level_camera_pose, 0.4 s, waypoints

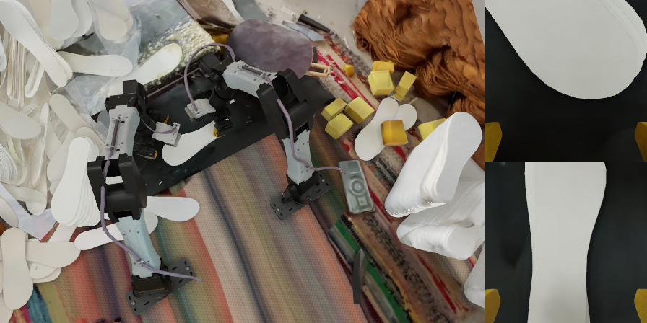R -115 950 488, -42 87 -27, -57 -2 82, 94. L -273 961 432, 15 99 6, -25 10 -96, 93. Camera 1023, 0 94 34, 100 0 0
R471737372458587473443498582094 L432740358515599506475510404093

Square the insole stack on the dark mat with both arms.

R470748369459587471445502584094 L431749355516599498475502403094
